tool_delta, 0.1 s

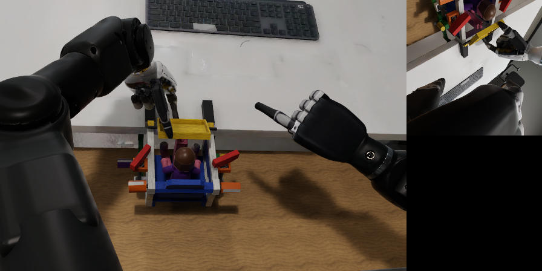R 202 557 441, -56 60 58, -77 -64 -8, 86, tips -22 68 170, -24 165 174, -27 102 120, -46 104 116, -64 103 111. L 39 667 491, 37 76 -54, 15 53 84, 69, tips -7 75 167, -7 159 176, 7 99 121, 26 105 118, 44 109 116. Camera 713, 12 81 58, 99 -14 0

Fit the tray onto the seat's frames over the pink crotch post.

R500500500500500500505t500500500i500499500 L502502503500500500455t500500500m500500500l500500500
